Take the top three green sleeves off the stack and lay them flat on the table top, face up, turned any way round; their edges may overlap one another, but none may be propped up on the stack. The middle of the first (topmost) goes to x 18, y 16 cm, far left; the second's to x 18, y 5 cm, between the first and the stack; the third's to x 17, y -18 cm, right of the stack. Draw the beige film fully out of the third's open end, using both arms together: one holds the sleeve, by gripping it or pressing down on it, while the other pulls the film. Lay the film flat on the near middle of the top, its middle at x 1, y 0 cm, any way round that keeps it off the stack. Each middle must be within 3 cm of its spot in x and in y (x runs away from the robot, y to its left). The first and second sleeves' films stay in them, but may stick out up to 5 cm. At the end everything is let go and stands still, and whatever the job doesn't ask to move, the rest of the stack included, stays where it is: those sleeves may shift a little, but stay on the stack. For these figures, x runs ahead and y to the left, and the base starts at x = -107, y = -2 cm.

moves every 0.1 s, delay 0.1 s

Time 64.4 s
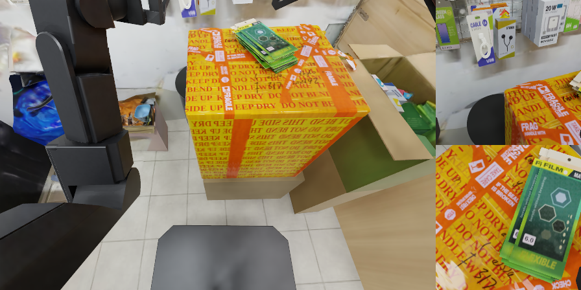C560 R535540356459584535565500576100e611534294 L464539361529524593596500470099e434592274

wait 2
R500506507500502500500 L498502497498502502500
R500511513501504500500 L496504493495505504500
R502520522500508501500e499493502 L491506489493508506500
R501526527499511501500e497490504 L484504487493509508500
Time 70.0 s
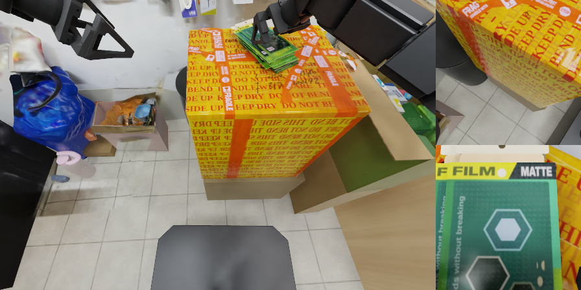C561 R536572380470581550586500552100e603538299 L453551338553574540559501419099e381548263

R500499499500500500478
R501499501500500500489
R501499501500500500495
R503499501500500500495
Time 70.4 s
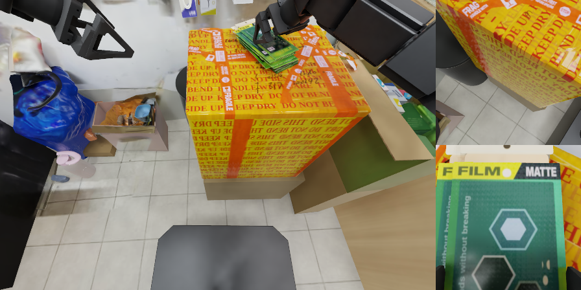C561 R535572380470581550585500552083e603538299 L453551338553574540559501419099e381548263

R503499501500500500495
R501493501500500500505
R501487501
R501478502
R500472502
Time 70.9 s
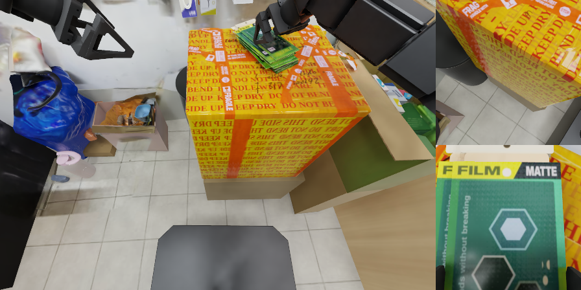C561 R536572379471583548585500552083e603538299 L453551338553574540559501419099e381548263

R499474503
R498480503
R498488502
R499489502
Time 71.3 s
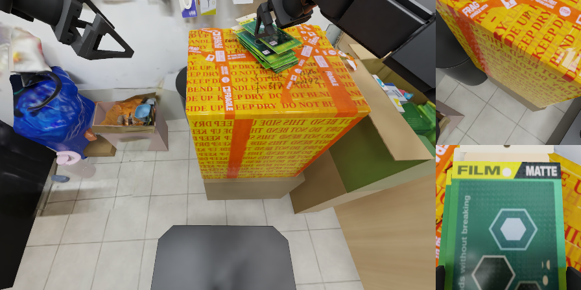C561 R535568379471583548585500553083e603536299 L453551338553574540559501419099e381548263

R499489502
R499489502
R499490502
R500493502
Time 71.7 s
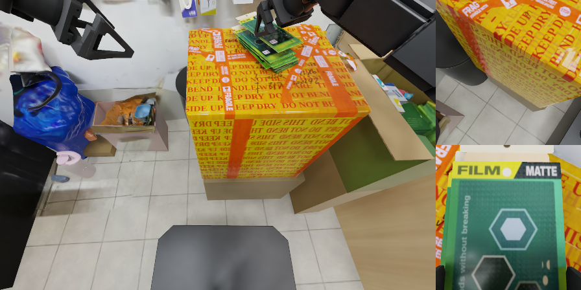C561 R535566380470582549585500553083e603535299 L453551338553574540559501419099e381548263

R500498501
R500500500
hold
R493500500
R486500500
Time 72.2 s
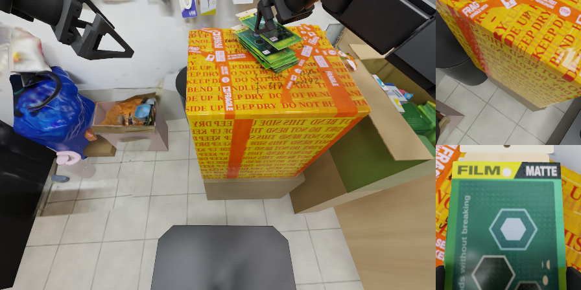C561 R535565380470582549585500552083e602535300 L453551338553574540559501419099e381548263

R475501500
R462501500
R457502500
R460504501
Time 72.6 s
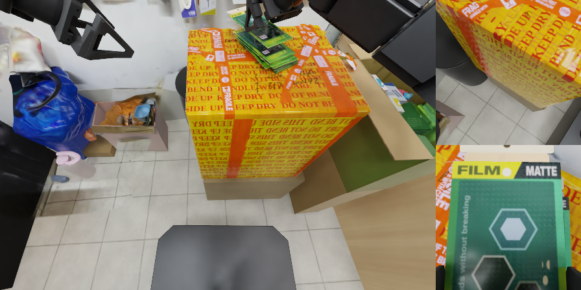C561 R523563380468581550585501553083e596535303 L453551338553574540559501419099e381548263

R468507501499501498500
R470508503499502498500
R468508503
R469507503
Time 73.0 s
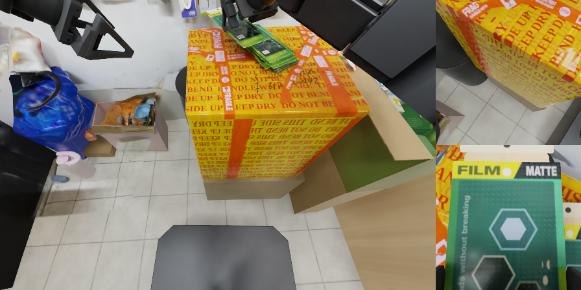C561 R510564380468581550585502552083e585535307 L453551338553574540559501419099e381548263

R467507503
R467506504
R478507504
R479508503
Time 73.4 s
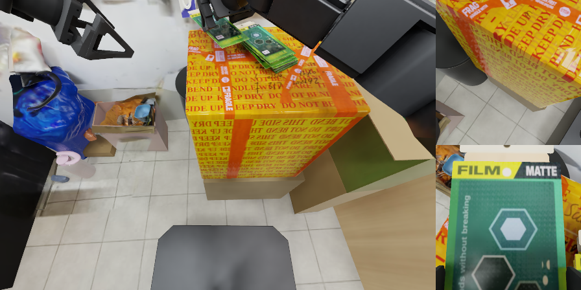C561 R496564379467581549585502553083e575535310 L453551338553574540559501419099e381548263

R481510505500502497500
R478514504500502497500
R476516501
R485523502
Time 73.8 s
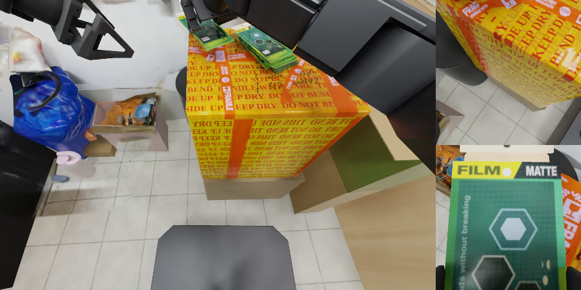C561 R488566380468581550585501553083e567535311 L453551338553574540559501419099e381548263

R494529504499502498500
R499528502498502498500
R500529499498501497500
R499526499499501497500
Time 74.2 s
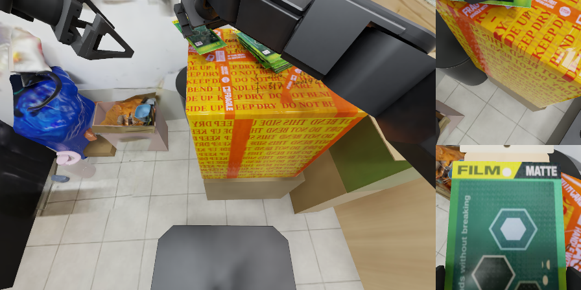C561 R486570381468580551586501552083e564537311 L453551338553574540559501419099e381548263

R499525499
R499524498
R500522499
R500521499
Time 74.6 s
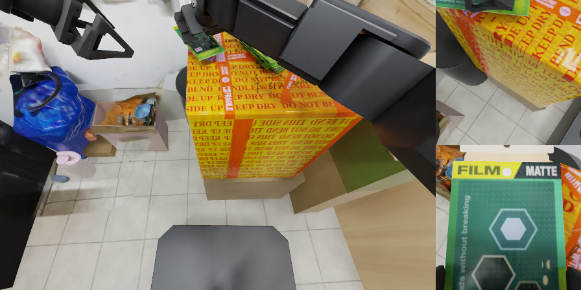C561 R485573381469580551586501551083e563538311 L453551338553574540559501419099e381548263

R500521499
R500523498
R501521498
R501518498
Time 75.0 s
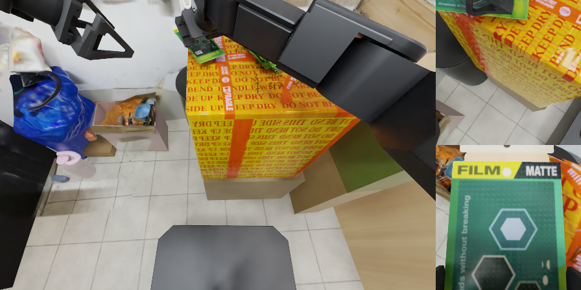C561 R485576381469580551586501551083e562539311 L453551338553574540559501419099e381548263

R500515498
R500514499
R500514499
R500512498
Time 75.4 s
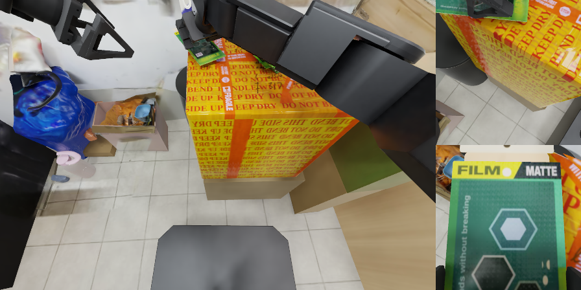C561 R485578381470581551586500551083e562540311 L453551338553574540559501419099e381548263

R500506499
R500502500
hold
hold
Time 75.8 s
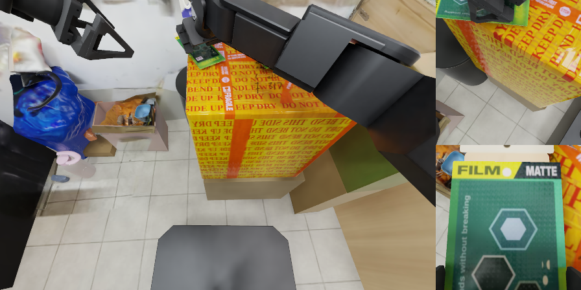C561 R485580381471581550586499551083e562541311 L453551338553574540559501419099e381548263

R500502500
R500504500
R500504500499500500514
R500504499499500500507
R500503499
R500502499
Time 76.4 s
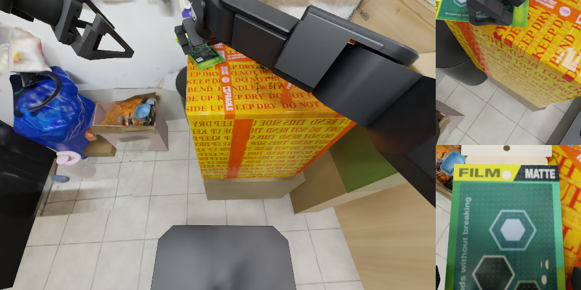C561 R485580381471581550586499551090e561541311 L453551338553574540559501419099e381548263

R500502499
R500502499
R500502499
R500491499
R500479499
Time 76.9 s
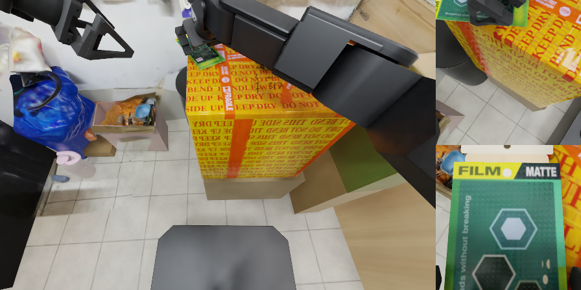C561 R485581381471582550586500551090e561540311 L453551338553574540559501419099e381548263

R503466500
R506456501
R512453498503498502500
R522459498503499502500
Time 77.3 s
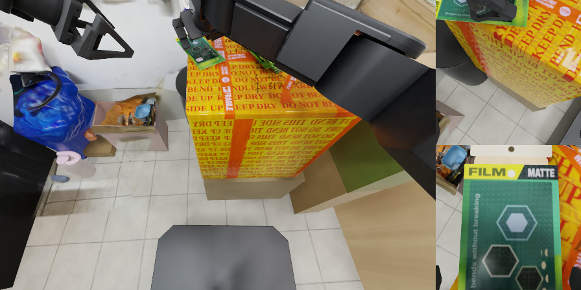C561 R485572378471583547585499553090e564537311 L453551338553574540559501419099e381548263

R537471497503501502500
R540478494502501502500
R529482494
R527486492502499502504
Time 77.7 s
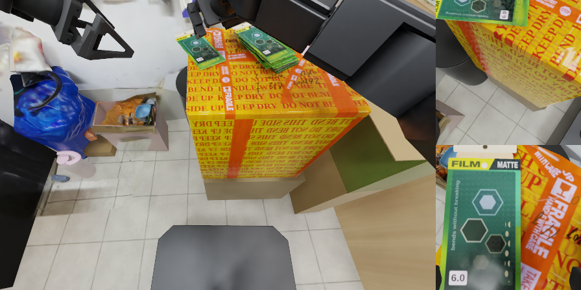C561 R499566377472583549586499551090e575535310 L453551338554574540559501419099e381548263

R530489489
R539491488
R543495489
R540494487
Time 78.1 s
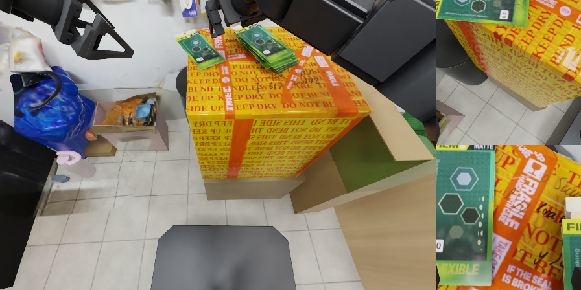C561 R511565373472582549586499551093e587536306 L453551338553574540559501419099e381548263

R536493486
R537493487501499501505
R539494487501499501505
R537493488
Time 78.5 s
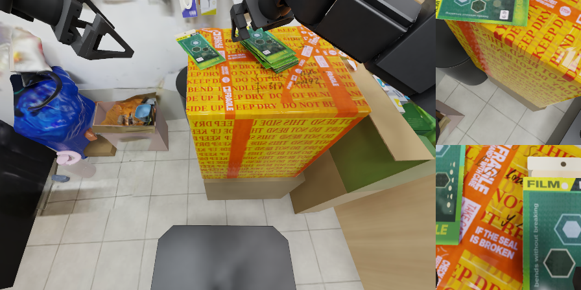C561 R524564369471582549585499552097e600537301 L453551338553574540559501419099e381548263

R535496488e533494481
R530497489e529494482
R527497491
R520503492
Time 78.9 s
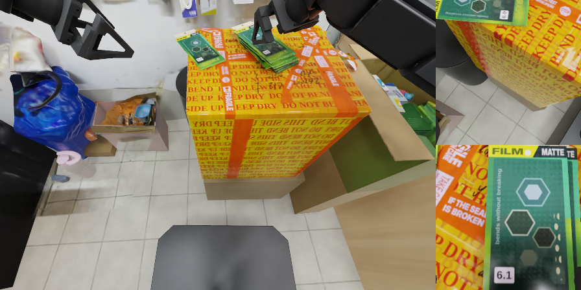C561 R536564366471582550586500551097e609537295 L453551338553574540559501419099e381548263

R514507492
R513507492
R511502494
R508501496
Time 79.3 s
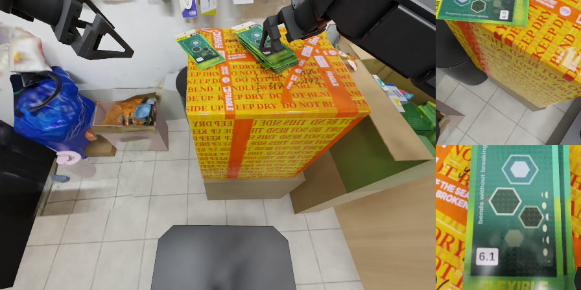C561 R539568364471582549586500551097e613538292 L453551338553574540559501419099e381548263

R504502497
R505505496
R506505497
R507505497
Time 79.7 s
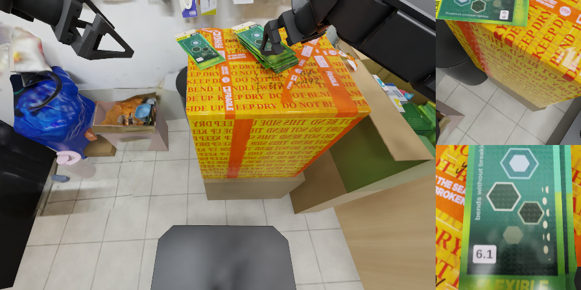C561 R539570364470582549585500552097e613539291 L453551338553574540559501419099e381548263

R507503498
R507501498
R506499498
R506499498
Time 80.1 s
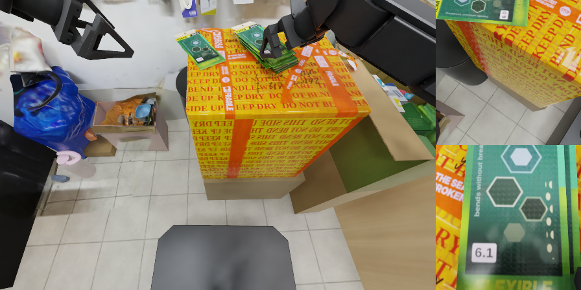C561 R539571364469582549585501552097e614539291 L453551338553574540559501419099e381548263

R507498499
R506498499
R507498499
R506498499
R507498499
R505498498
R501498498
R499499499
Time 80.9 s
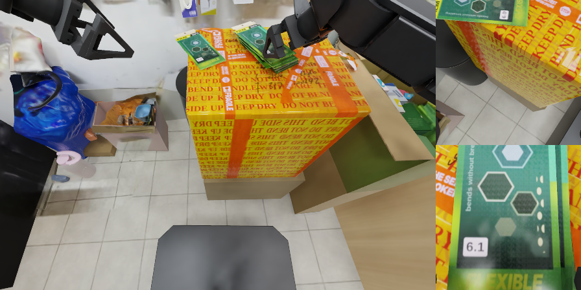C561 R541571363470582549586500552097e615539290 L453551338553574540559501419099e381548263

hold
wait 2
R501502500
R501505499
R502509498
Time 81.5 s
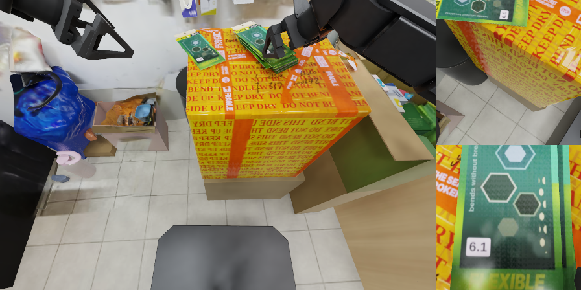C561 R541571363469581550585500552097e615539290 L453551338553574540559501419099e381548263

R503509498
R503506499
R502503500
R502502500
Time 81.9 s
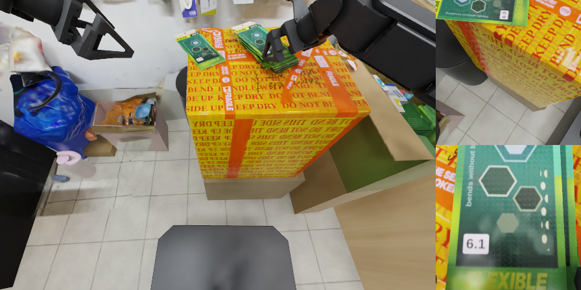C561 R541573363469581550585500552097e615540289 L453551338553574540559501419099e381548263

R502502500
R502502500
R501502500
R500502500
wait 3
R500501500499501500481
R500501500499501500481
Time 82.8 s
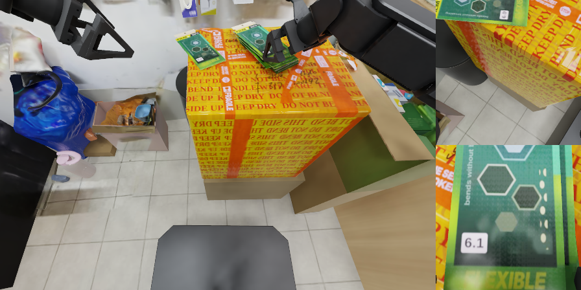C561 R541573363470581550585500552088e615540289 L453551338553574540559501419099e381548263

R500501500500500500490
R499501500500500500495
R500501500500500500495
R499501500500500500495
R500495500500500500505
R499488500
R499480500
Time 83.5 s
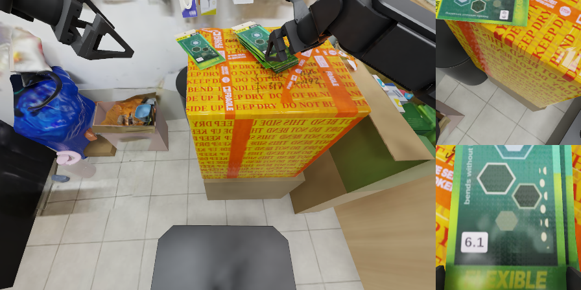C561 R542573363470582549586500552083e615539289 L453551338553574540559501419099e381548263

R499472501
R497474502
R496481502503499502500
R497487501
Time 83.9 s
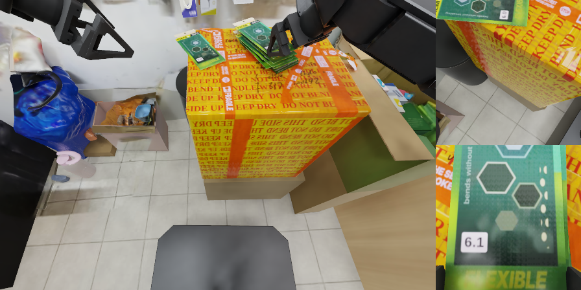C561 R542570362472583548586499552083e615538290 L453551338553574540559501419099e381548263

R497488501
R498488501
R497488501
R498489501
R499493501
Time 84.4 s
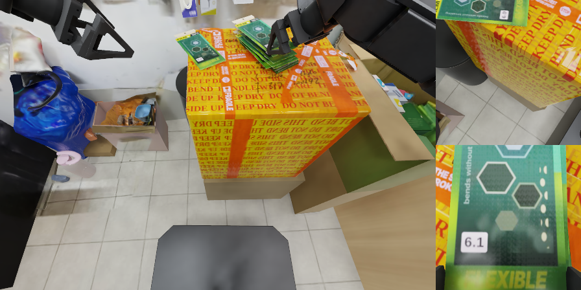C561 R541567363470582549585500552083e615537290 L453551338553574540559501419099e381548263

R500497500
hold
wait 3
R498500496
R494501491
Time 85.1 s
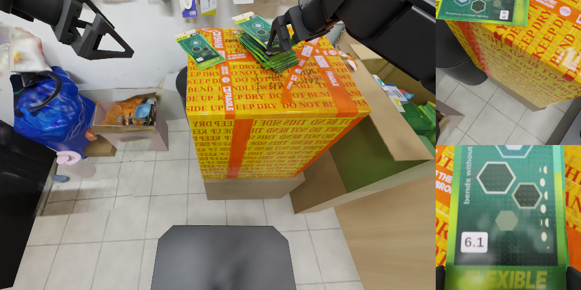C561 R541566362470582549586500552083e616537290 L453551338553574540559501419099e381548263

R487502483499499501500
R483504477498499502500
R478506472498498502500
R474510467497498502500
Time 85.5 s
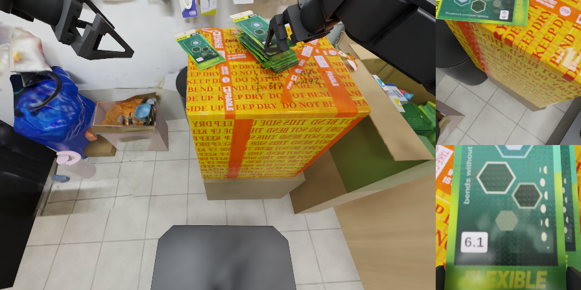C561 R537565356469581549587503550083e616538290 L453551338553574540559501419099e381548263

R474511468498497502500
R474512469498496502500
R475515474498496502500
R477518477498496502500e492508504
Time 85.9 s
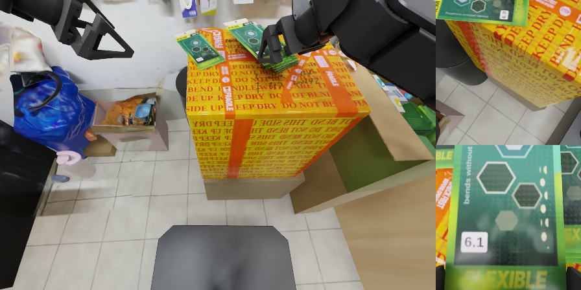C561 R532565347466581548587507550083e615540289 L453551338553574540559501419099e381548263

R482523482498498501500e493509503
R485525484498497499500
R488519489498497500500
R489521490497497500500
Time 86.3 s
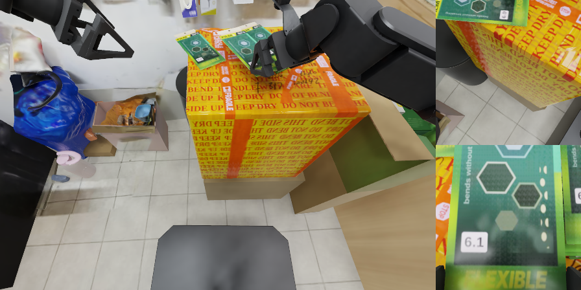C561 R529570343465581548586508550083e614542289 L453551338553574540559501419099e381548263

R490519493
R491520493
R491520493
R492516495
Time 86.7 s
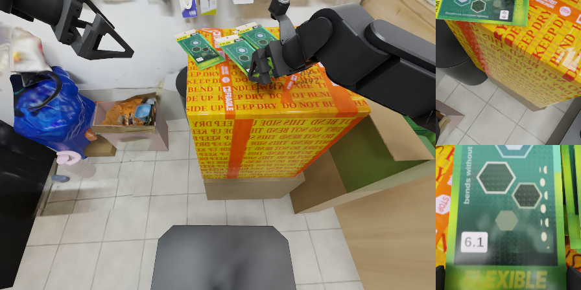C561 R528573342464580548586508550083e614544289 L453551338553574540559501419099e381548263

R492516495
R492517496
R493519496
R493517495
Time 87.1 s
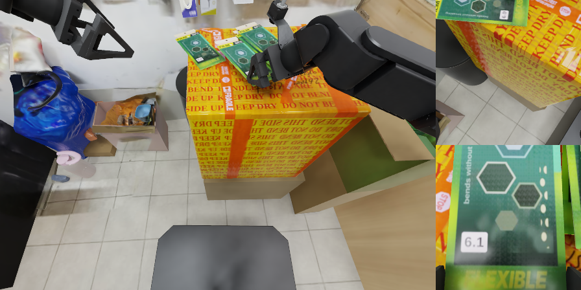C561 R528576342464580547586509551083e614545289 L453551338553574540559501419099e381548263

R493513496
R493511497
R493512497
R493511497
R493511496
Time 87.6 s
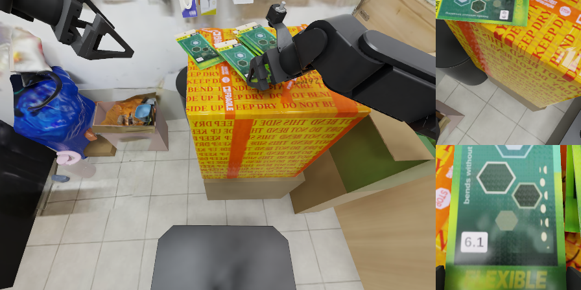C561 R527576341464580547585508551083e614546288 L453551338553574540559501419099e381548263

R495509497
R499505500
R501503501
R500503501
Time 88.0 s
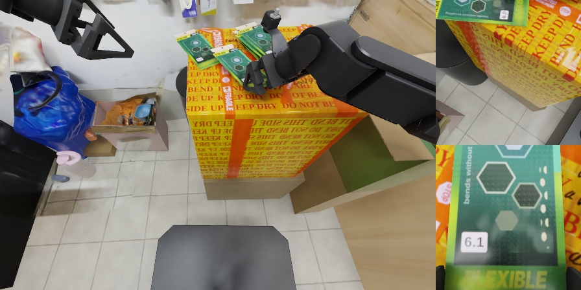C561 R526578340464581546585509552083e613547289 L453551338553574540559501419099e381548263

R500502501
hold
hold
hold
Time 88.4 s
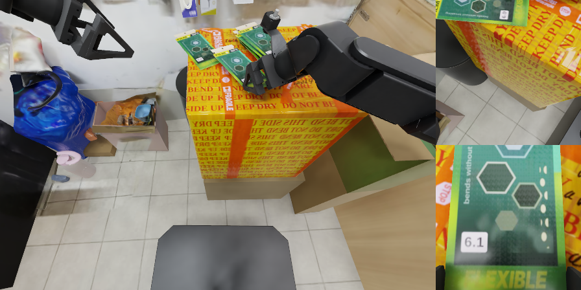C561 R526579340464581546585509552083e613547289 L453551338553574540559501419099e381548263

R502501501
R503502502
R507502504
R512501506
R516500508
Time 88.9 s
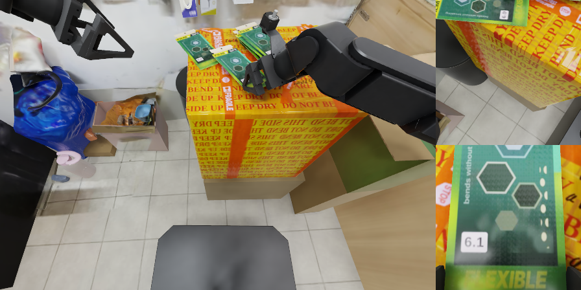C561 R525579341463581545584508554083e613547289 L453551338553574540559501419099e381548263

R519500508
R519499508500504500500
R518499508500504500500
R514498507
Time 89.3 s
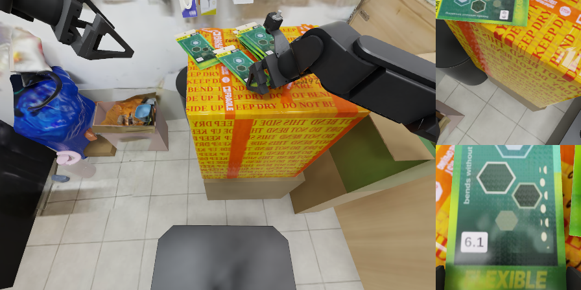C561 R528580343463581545584508554083e615547287 L453551338553574540559501419099e381548263

R515498506
R516498507
R515498506
R514500506503502496500
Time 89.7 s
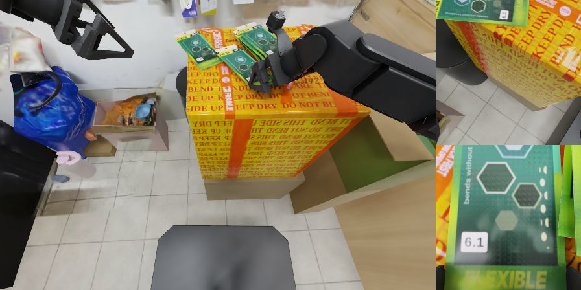C561 R530580344463581545584508554083e615546287 L453551338553574540559501419099e381548263

R513502505505502492500
R510501502504502493500
R506499500501501497500
R504498499
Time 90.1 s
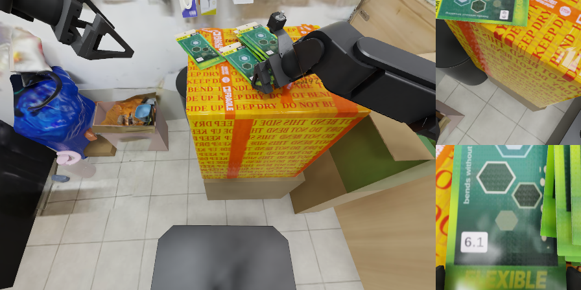C561 R532581345469581550585501553083e615546287 L453551338553574540559501419099e381548263

R503498499
R503498499
R503498499
R503498499
R504498500
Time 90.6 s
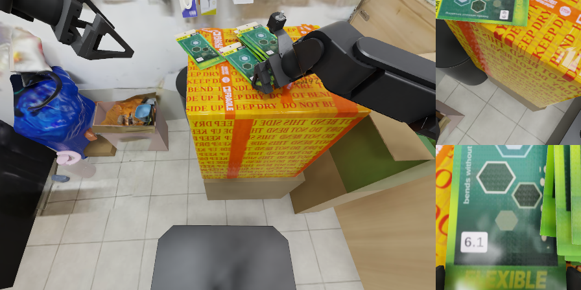C561 R532581345469581549585500553083e615545287 L453551338553574540559501419099e381548263

R504499501
R504499501
R503499501
hold
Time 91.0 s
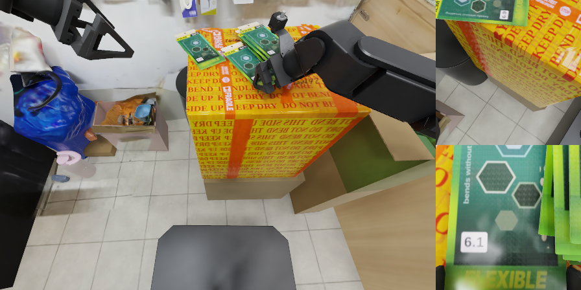C561 R533581345470582550585500552083e616545287 L453551338553574540559501419099e381548263

hold
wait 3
R499501500
R499503500
R499503500500500500514
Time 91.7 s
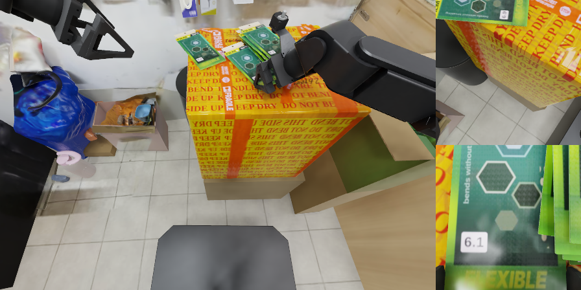C561 R534581345470582550586500552083e616545287 L453551338553574540559501419099e381548263

R499503500500500500506
R499503499
R499503499
R499503499
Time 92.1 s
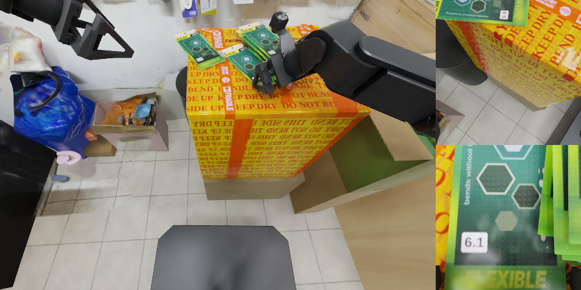C561 R534581346470581550586500552089e616545287 L453551338553574540559501419099e381548263

R500503499
R499503499
R499495500501500501500
R499488499503500502500
R500485499506500504500
R499486498509499506500
R498491497508499505479
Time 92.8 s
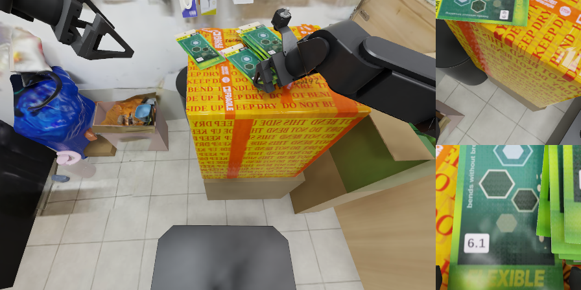C561 R534577346467576556586499552089e617545286 L453551338553574540559501419099e381548263

R495501493504499503479
R492504492502499502468
R491506493501499502479
R491508494500499501479
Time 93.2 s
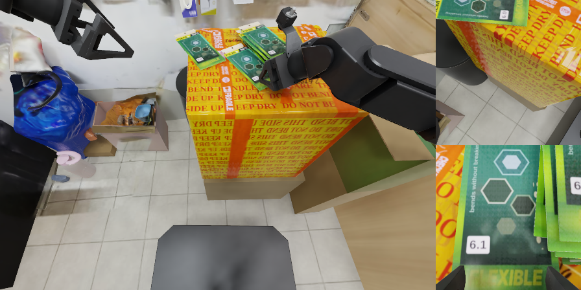C561 R534578345466573559586499551044e618547284 L453551338553574540559501419099e381548263

R493509495500499501491
R494509496500499501495
R494511496
R493508500
